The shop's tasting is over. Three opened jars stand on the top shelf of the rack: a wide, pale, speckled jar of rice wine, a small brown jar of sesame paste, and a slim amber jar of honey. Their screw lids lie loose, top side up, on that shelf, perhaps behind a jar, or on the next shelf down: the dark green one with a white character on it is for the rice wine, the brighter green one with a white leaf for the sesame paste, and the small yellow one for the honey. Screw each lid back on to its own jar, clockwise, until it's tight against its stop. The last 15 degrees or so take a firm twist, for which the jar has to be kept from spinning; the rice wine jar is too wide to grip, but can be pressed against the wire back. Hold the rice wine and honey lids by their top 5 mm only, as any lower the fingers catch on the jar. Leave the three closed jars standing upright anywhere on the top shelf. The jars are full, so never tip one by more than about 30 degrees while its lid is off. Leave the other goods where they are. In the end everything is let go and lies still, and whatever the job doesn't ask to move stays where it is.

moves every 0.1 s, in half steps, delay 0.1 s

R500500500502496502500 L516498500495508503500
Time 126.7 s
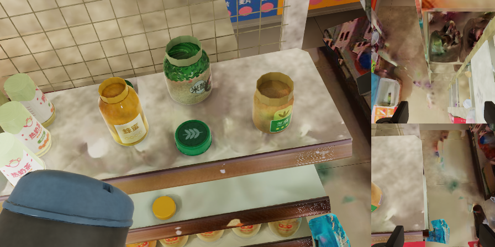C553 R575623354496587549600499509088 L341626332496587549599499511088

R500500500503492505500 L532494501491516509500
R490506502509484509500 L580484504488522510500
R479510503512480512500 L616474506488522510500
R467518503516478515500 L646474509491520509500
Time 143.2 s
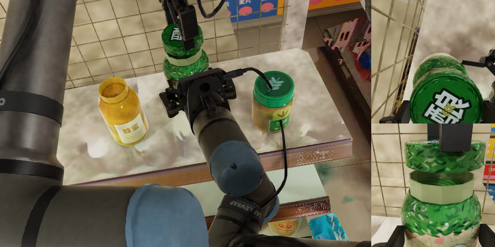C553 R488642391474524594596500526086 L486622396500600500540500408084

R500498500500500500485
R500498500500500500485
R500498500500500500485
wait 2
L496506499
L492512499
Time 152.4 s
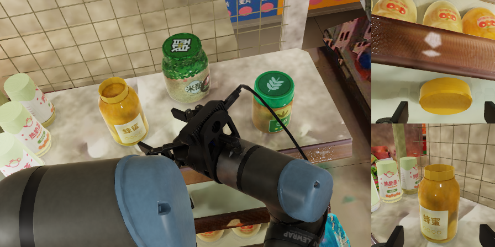C553 R471634352425525562564500577088 L460725353479580556406500465088

L500504502500500500460
L500500500500500500461
L500500500500500500477
L500500500500500500488
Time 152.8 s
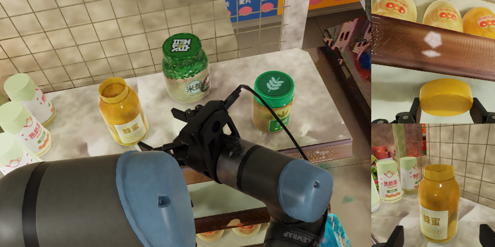C553 R471634352425525562564500577088 L460725354479580556406500465061

L500500500500500500488
L500492498500500500488
L501486494
L502464486
L502448476
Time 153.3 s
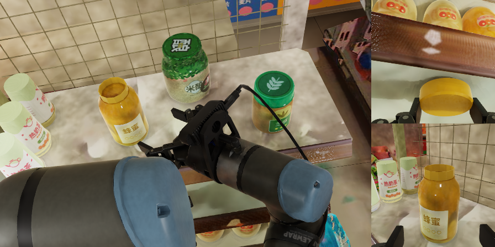C553 R471634352425525562564500577088 L460724353479580556406500465060

L506424459
L509416445500498500490
L512412437
L512414439
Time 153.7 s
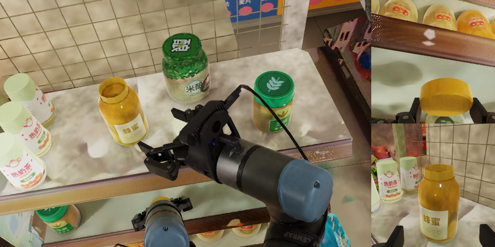C553 R471634352425525562564500577088 L461711346479580556406500465060

L512414437500498500490
L510412437
L506408438
L501404439502498500490
